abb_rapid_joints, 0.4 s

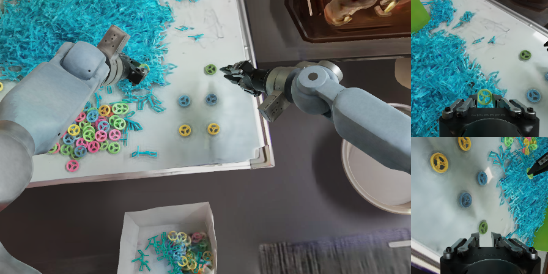R joints 16 51 -67 73 -11 8 -19, 691 -71 44, 53 53 -66, 46 46 76, 21. L joints 129 72 -59 -65 -114 19 17, 710 126 75, 41 -32 -86, -70 -71 -7, 26. Camera 134 39 1158, 33 -4 -94, -11 -99 0
T_ROB_R: MoveAbsJ [15.9,51.3,-67.0,72.8,-11.0,8.2,-18.8], vmax, fine, tool0;
T_ROB_R: g_MoveTo 21.4;
T_ROB_L: MoveAbsJ [129.0,71.6,-59.0,-64.6,-114.0,18.8,16.9], vmax, fine, tool0;
T_ROB_L: g_MoveTo 26.2;

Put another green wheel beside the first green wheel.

T_ROB_R: g_MoveTo 21.9;
T_ROB_L: MoveAbsJ [135.8,77.1,-67.5,-57.7,-116.2,20.1,15.5], vmax, fine, tool0;
T_ROB_L: g_MoveTo 19.4;
